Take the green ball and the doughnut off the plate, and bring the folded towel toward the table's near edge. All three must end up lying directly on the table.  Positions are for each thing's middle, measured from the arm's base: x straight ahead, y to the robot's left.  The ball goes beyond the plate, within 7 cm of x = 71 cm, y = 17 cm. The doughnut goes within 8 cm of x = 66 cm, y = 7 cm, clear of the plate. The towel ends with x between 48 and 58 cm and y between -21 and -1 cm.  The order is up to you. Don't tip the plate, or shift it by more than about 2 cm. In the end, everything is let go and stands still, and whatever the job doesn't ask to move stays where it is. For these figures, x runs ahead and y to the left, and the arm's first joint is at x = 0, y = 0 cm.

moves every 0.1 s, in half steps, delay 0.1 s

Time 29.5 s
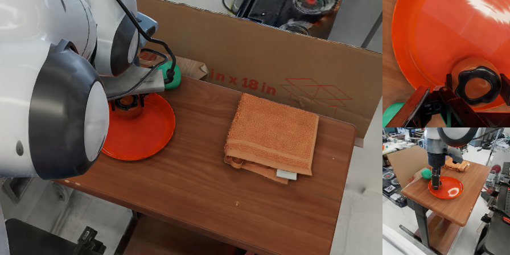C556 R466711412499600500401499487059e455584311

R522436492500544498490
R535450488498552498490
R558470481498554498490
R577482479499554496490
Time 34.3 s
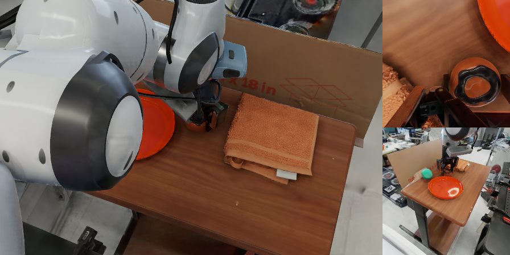C556 R505718404500600500432500574079e463589313

R499498496500500502515
R499498496500500502506
R498498498
R498498498
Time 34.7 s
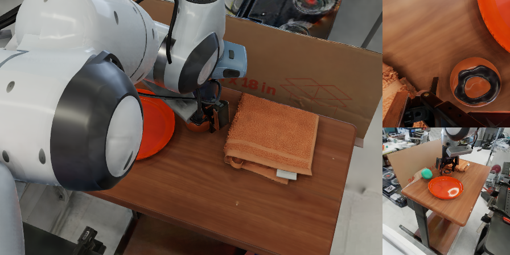C556 R505718404500600500432500574089e463589313

R498498498
R496498497
R496498497
R496498497
hold
R498452500
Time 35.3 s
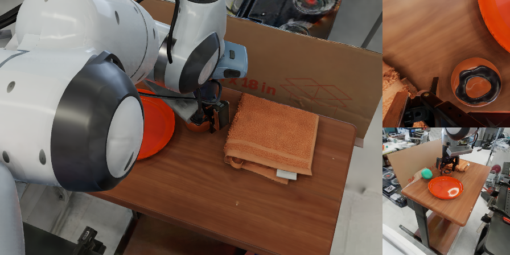C556 R504718404500600500433500574089e463587312

R498406500
R502372500500486500500
R505356497500474498500
R531384483500466498500
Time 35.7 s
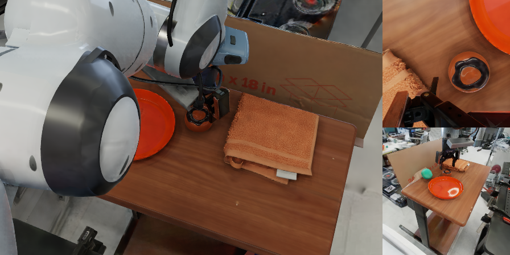C556 R504703405499600500429500571089e463582308

R556418469500462498500
R569454463500464498500
R580482461498468498500
R582496461498472500500
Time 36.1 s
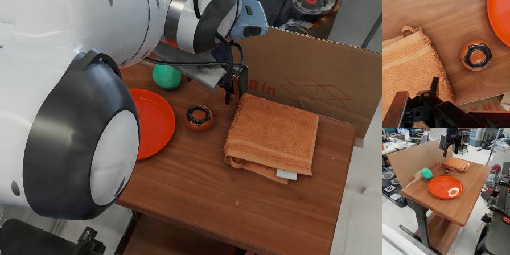C556 R515691399500600500418500557089e466576302

R583500463498472500500
R563500476500478500500
R565500479500478498500
R566500479500476498500
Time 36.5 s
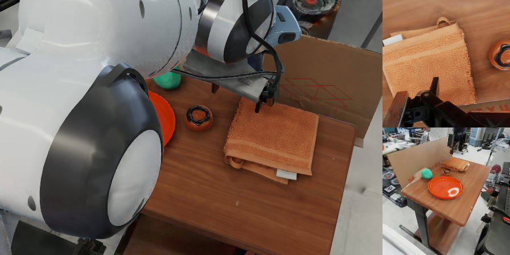C556 R524691394499600500413500550089e470576300

R573500476500474498500
R564500482500478500500
R561500486500480500500
R554500493500482498500
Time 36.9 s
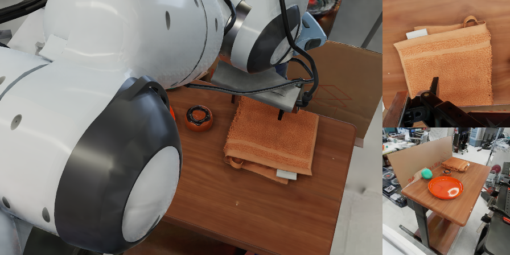C556 R534691389499600499409500541089e473576299

R547500498500482498500
R542502501500484498500
R538504504500486498500
R534504506500488498500
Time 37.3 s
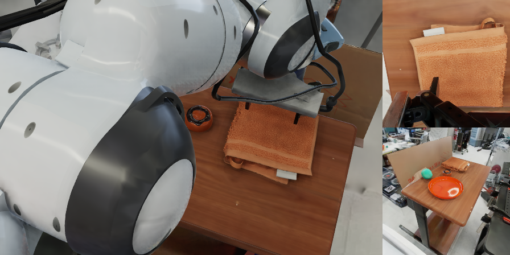C556 R540690386499600500406499535089e476576297

R531506507500490498500
R529506509500490498500
R529506509500490498500
R531508509500490498500
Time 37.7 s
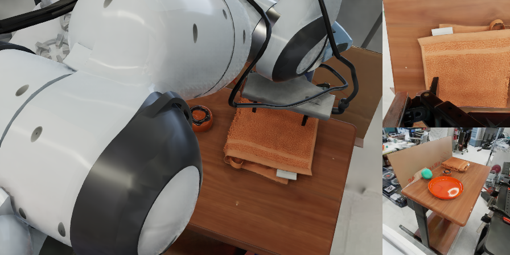C556 R542690385499600500405499532089e477576297

R527508511500492498500
R522508514498494498500
R518510515
R513510518
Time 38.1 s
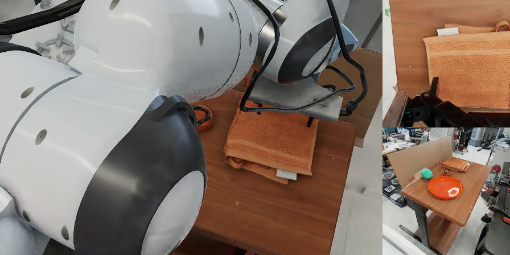C556 R544690384499600500405499531089e477576297

R513510518
R515510519
R514510515
R510510512
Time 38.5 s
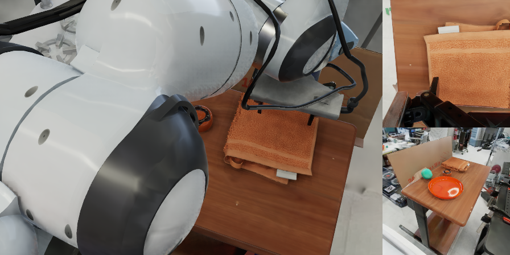C556 R545690385500600500404500529089e478577298

R507506505
R504502501
R502498498
R501494496
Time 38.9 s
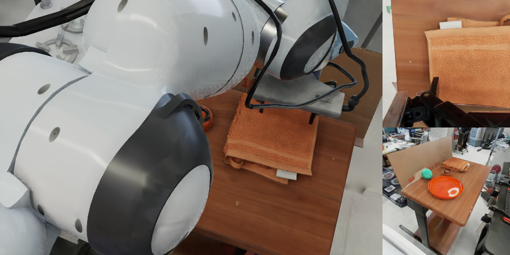C556 R545692386500600500404500529089e478579299

R501496496
R501496496
R499498496
R497498495
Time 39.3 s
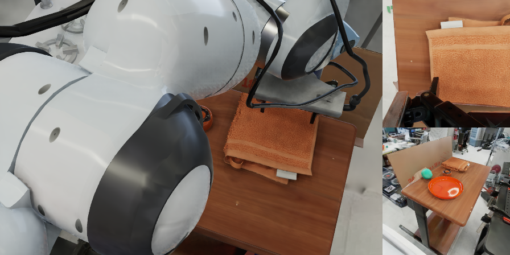C556 R546691386500600499404500529089e478579299

R496498497
R496498497
R496498497
R484524501
R470550507
R466558508
R471574513
R479580515
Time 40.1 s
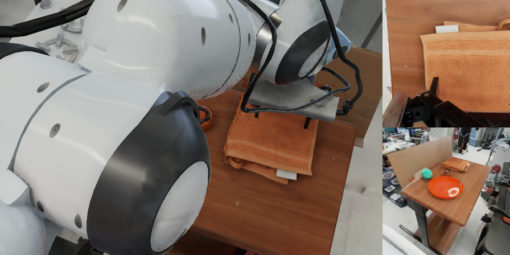C556 R542698386500600498404500527089e478580301

R487570514504504499500
R493564515506504499500
R495554515506506499500
R495548515506506501500
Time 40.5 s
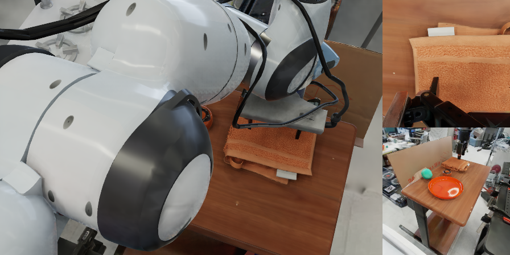C556 R541706386500600497404501526089e479583303

R496542513506506501500
R497536516506506501500
R497534516506506501500
R497532518508506501500
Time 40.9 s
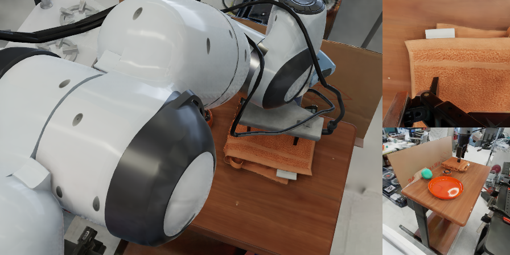C556 R541710385500600497403501526089e479585304

R497530518508506501500
R497528518508506501500
R497528518508506501500
R497522516508506501500
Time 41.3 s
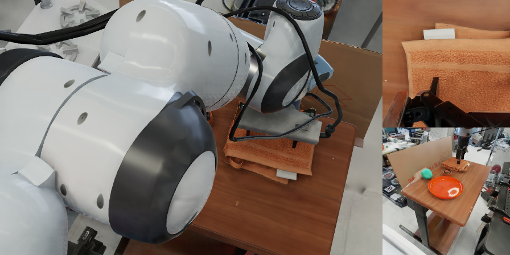C556 R541713385501600497403502526089e479586305

R497518516508506501500
R497514516508506501500
R497512516508506503500
R497512516506506503500
